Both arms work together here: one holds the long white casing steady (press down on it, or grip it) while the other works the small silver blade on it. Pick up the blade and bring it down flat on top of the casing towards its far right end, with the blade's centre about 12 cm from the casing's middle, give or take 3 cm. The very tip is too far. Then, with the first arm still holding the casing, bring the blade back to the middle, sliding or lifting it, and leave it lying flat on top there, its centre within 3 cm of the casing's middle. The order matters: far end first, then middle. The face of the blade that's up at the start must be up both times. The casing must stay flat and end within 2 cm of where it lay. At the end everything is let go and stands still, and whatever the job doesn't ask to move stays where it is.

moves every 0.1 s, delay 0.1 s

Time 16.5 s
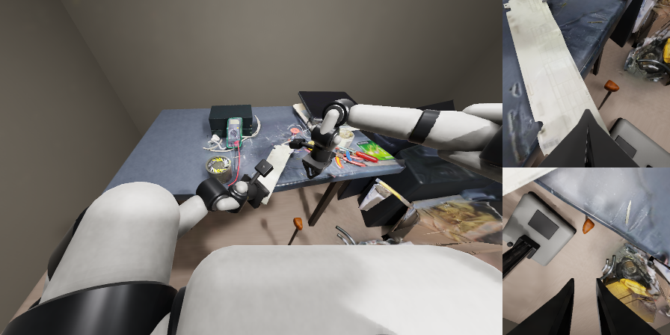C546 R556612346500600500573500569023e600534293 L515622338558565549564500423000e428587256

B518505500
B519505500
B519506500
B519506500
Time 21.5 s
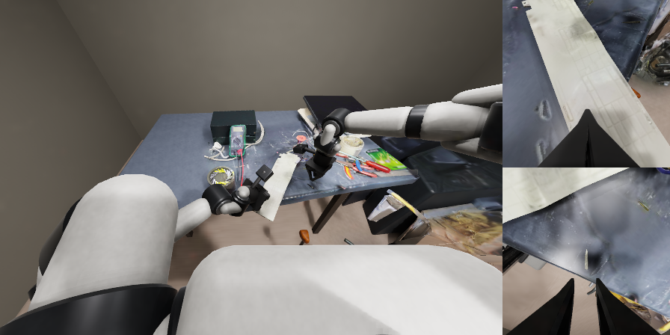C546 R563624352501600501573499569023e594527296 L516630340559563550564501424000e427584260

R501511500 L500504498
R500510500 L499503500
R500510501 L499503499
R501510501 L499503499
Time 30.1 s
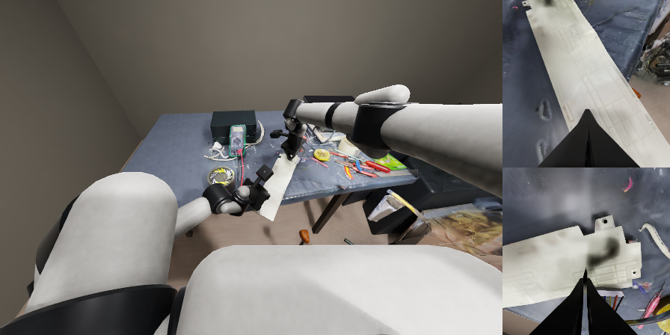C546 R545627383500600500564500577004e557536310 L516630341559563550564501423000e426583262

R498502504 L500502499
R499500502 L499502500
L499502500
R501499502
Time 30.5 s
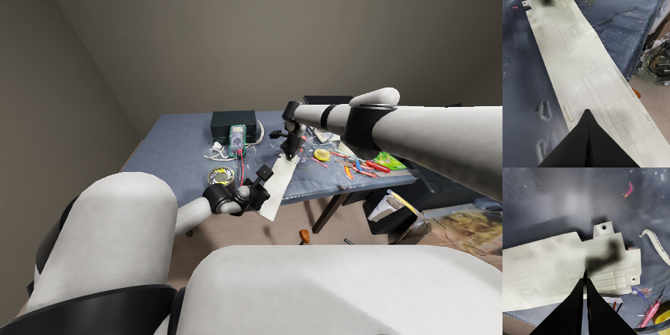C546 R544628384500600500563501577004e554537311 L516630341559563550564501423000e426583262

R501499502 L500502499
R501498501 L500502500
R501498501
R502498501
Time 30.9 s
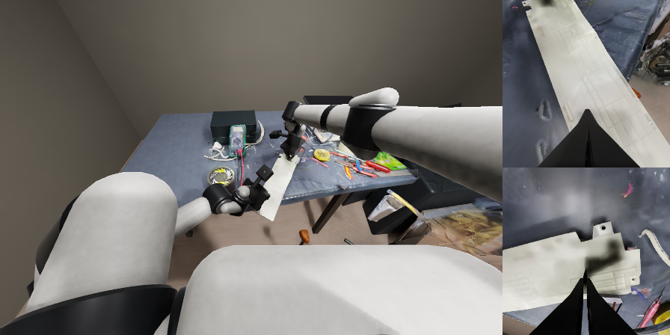C546 R544628384500600500563500577004e554537311 L516630341559563550564501423000e426583262

R502498502 L499502499
R502498502 L499502499
R502498501
R502498501
R503498502
R502498502 L500502500
R502498502
R503498502 L500502499
R502498501 L499502499
R502498501
R503498502
R502498502 L500502499
R502498501 L500502500
R502498501
R503498502
R503498502 L499502499
R502498501 L499502499
R502498501
R504500503 L500502499
R506501506501501498500 L500502500
R506502505
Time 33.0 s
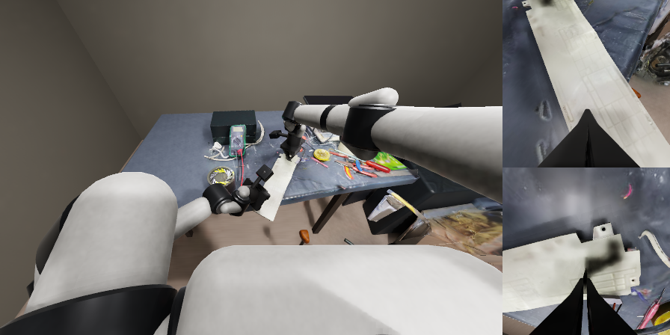C546 R545628384500600500563500577004e553537311 L516630341559563550564501423000e426583262

R500503502
R498504501 L499502499
R499504501 L499502499
R502504500
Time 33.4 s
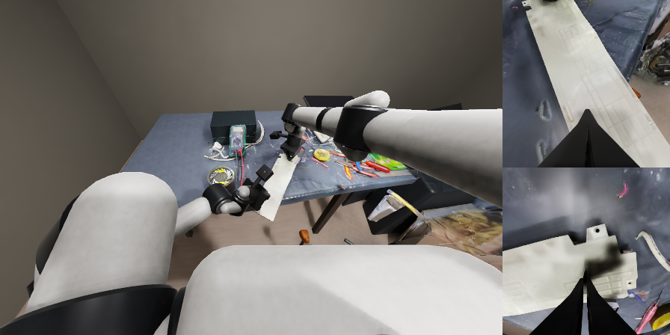C546 R545630385501600500564499577004e550538311 L516630341559563550564501423000e426583262

R502504500 L500502500
R501504502 L499502500
R500500500
R500500500 L500502499
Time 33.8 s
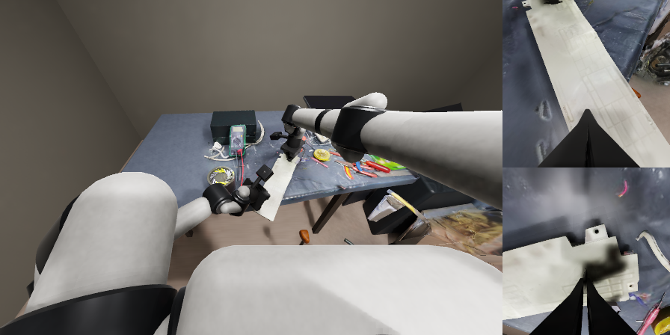C546 R545631385501600500564500577004e549539311 L516630341559563550564501423000e426583262

L500502499
hold
R500501500499501499500
R500503500497501498500 L500502500
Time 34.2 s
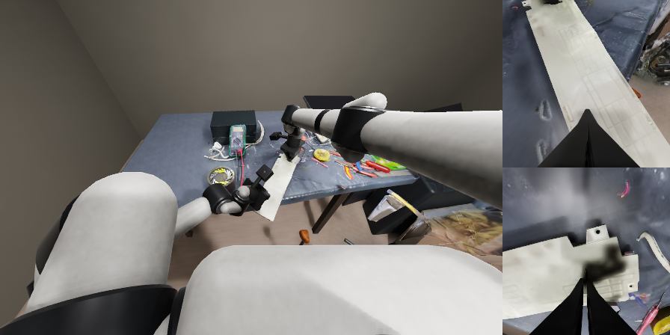C546 R545631385501600500563499577004e549539311 L516630341559563550564501423000e426583262

R501503499496500496500
R500504498496500496500
R500504497498500497500 L499502499
R500505497 L499502499
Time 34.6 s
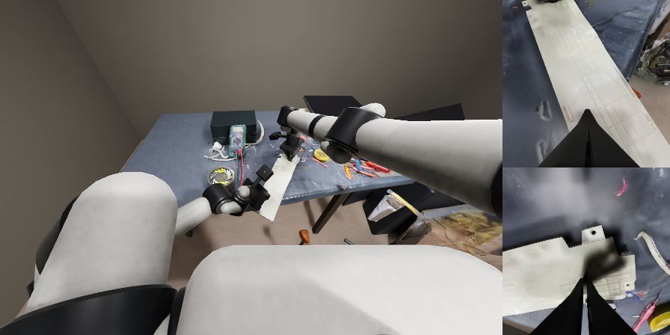C546 R546631386506600496564499577004e549542312 L516630341559563550564501423000e426583262

R500503498
R500503498 L499502500
R499504498 L500502499
R500503498 L500502499
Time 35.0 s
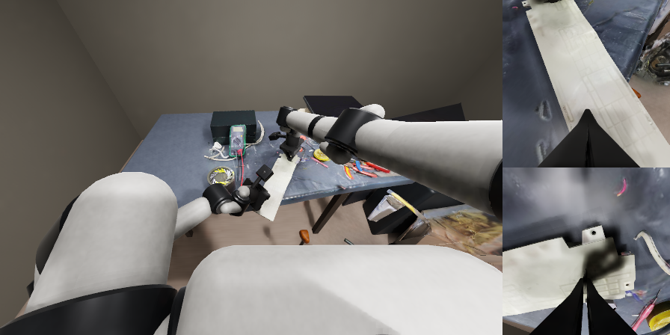C546 R546631386507600496563499577004e549542312 L516630341559563550564501423000e426583262

R499504498
R500503498
R500503498
R500503498
R500500498
R500496498
R497496495500500503500
R499494497503500503500
R499490498506501505500
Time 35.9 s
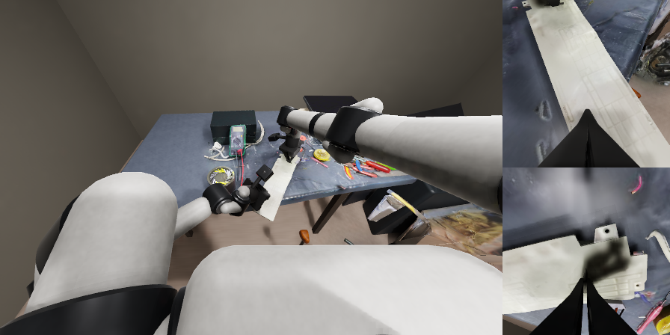C546 R544631383504600495563501578004e549540311 L516630341559563550564501423000e426583262

R495489488505501503500
R495491476e549489497
R494493471e542494496
R494495472
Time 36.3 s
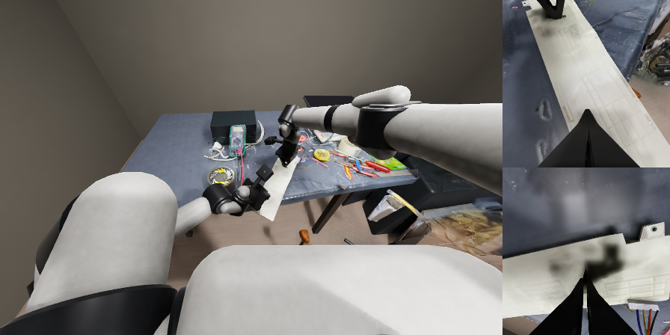C546 R537630374499600498562502578004e560536310 L516630341559563550564501423000e426583262

R495497473
R496498478
R496498484
R498501486
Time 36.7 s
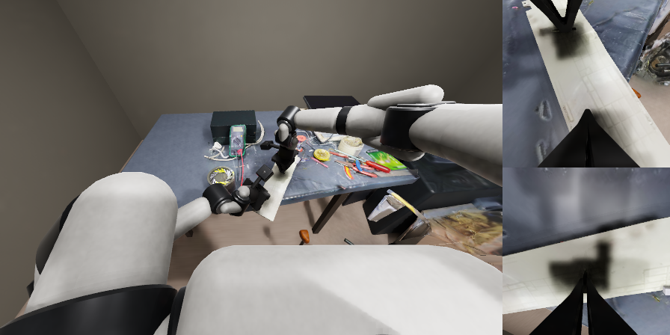C546 R533628365500600500562500578004e569535308 L516630341559563550564501423000e426583262

R499501488
R499501491
R500500494
R500500495
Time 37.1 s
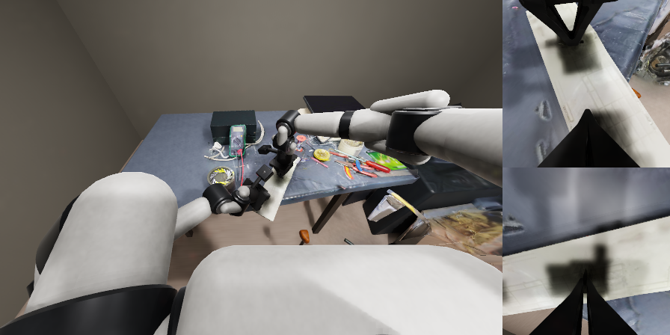C546 R531629359500600500563500578004e572537308 L516630341559563550564501423000e426583261

R502500497
R503502499
R503504500
R502505500
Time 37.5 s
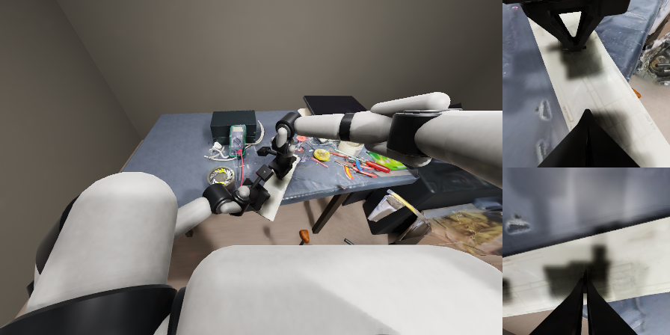C546 R530630358500600500563500578004e573538308 L516630341559563550564501423000e426583261

R502505501
R503502502
R503501502
R503501502
R503501502
R503501502
R504501502
R504501502
R503501502
R502501502
R502501502
R502501502
R502501502
R502500502
R503500501
R503499502500501500521
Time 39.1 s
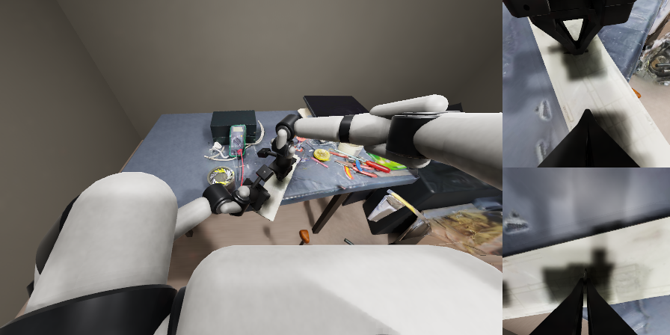C546 R531631357500600499563501578004e573538308 L516630341559563550564501423000e426583261

R502499502501501500521
R501498501501500500514
R501496501
R502490502
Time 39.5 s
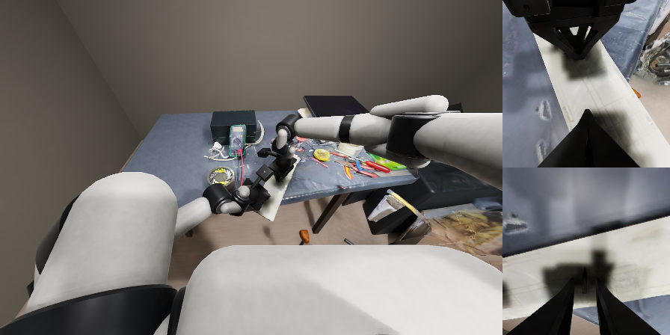C546 R531631357500600500563500577023e573538307 L516630341559563550564501423000e426583261

R502484502
R506476497
R512467495
R512477498
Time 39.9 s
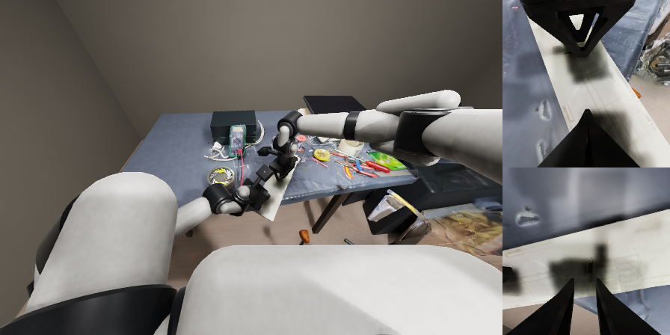C546 R531626355499600498563502578023e575536307 L516630341559563550564501423000e426582262

R513480499 L500497500
R511479497e506479494 L500493500e496494504
R511479495e505477493 L500489500e495492505
R507474501 L500478500
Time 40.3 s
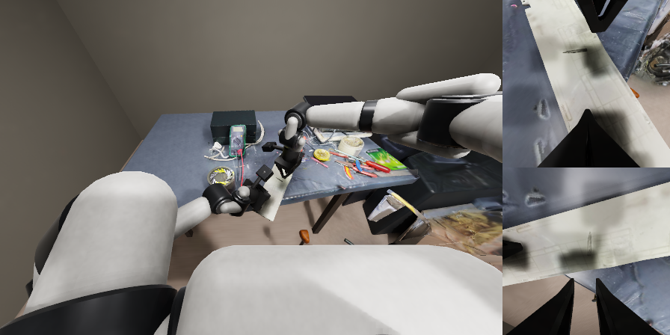C546 R535619353499600499563501577023e580529304 L516630340559564550565500424000e426582262

R503473500 L500465502
R502483499 L502472502
R502492500 L499488505
R501497499 L498498502
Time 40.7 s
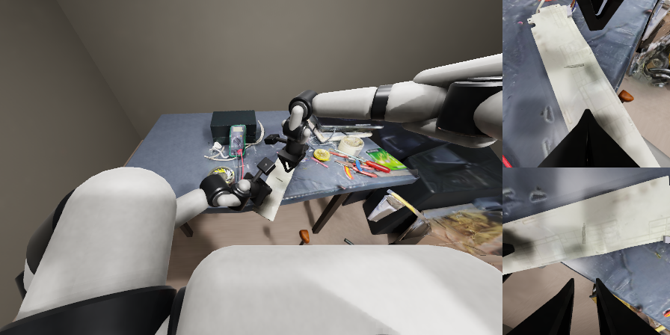C546 R536612353500600501563500577023e581523303 L517621339560563550564500423000e424578264

R501498499
R501498499
R501498499
R501498499 L500498501
R501498499
hold
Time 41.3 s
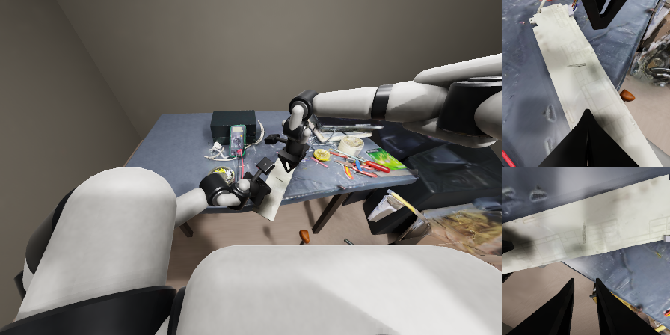C546 R537611353500600500563500577023e581523303 L517621340559563550564500423000e424578264

hold
hold
hold
hold
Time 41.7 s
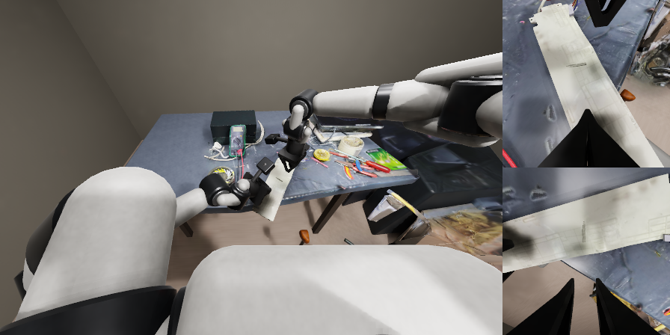C546 R537611353500600500563500577023e581523303 L516621340559564550564500423000e424578264

hold
hold
hold
hold
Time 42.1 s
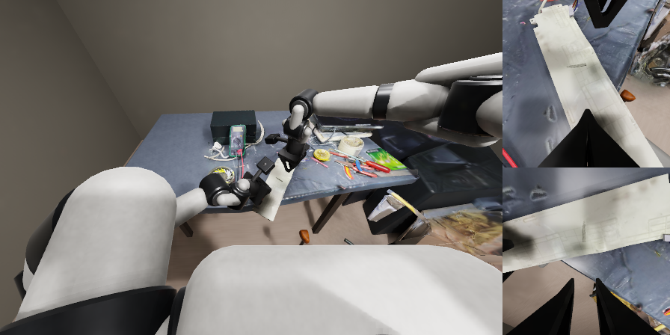C546 R537611353500600500563500577023e581523303 L517621340559563550564501423000e424578264

hold
hold
hold
hold
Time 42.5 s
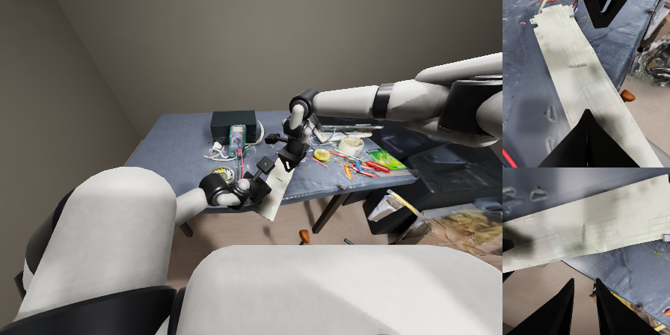C546 R537611353500600500563500577023e581523303 L517621340559563550564501423000e424578264

hold
hold
hold
hold
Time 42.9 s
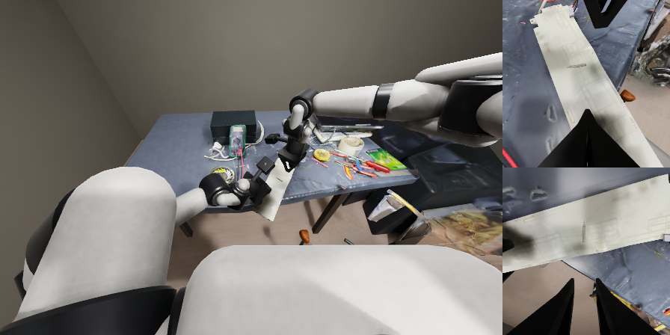C546 R537611353500600500563500577023e581523303 L517621340559563550564501423000e424578264

done
